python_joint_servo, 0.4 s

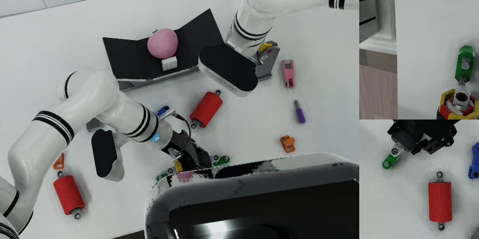R joints 71 85 -145 -70 -97 -68 -256, 391 -116 132, 9 8 -99, 74 66 12, 54. L joints -47 -114 120 54 102 69 -305, 256 -33 52, -23 -53 -81, 95 4 -30, 43. Camera 16 71 922, 36 -9 -93, -24 -97 0
right.servo_j([1.231, 1.488, -2.522, -1.215, -1.700, -1.195, -4.463])
right.gripper.move(0.054)
left.servo_j([-0.829, -1.993, 2.093, 0.934, 1.772, 1.196, -5.325])
left.gripper.move(0.043)

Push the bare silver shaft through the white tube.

left.servo_j([-0.829, -2.010, 2.093, 0.894, 1.772, 1.181, -5.294])
left.gripper.move(0.000)
